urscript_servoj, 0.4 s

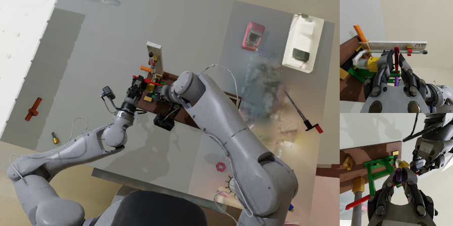R joints 42 -94 -47 -67 -76 -28 -42, 471 107 182, 2 48 -88, 7 88 48, 13. L joints -121 39 141 -118 -49 -2 48, 524 200 174, 100 -9 -3, 3 0 100, 10. Camera 242 4 1031, 21 6 -98, 26 -97 0
servoj([0.7247, -1.6404, -0.8230, -1.1730, -1.3328, -0.4813, -0.7339]) # right
rq_move(228) # right
servoj([-2.1055, 0.6767, 2.4670, -2.0526, -0.8584, -0.0361, 0.8314]) # left
rq_move(234) # left

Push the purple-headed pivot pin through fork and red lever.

servoj([0.7100, -1.6514, -0.8322, -1.1315, -1.3446, -0.4801, -0.7602]) # right
rq_move(255) # right
servoj([-2.1058, 0.6767, 2.4670, -2.0523, -0.8584, -0.0361, 0.8322]) # left
rq_move(255) # left
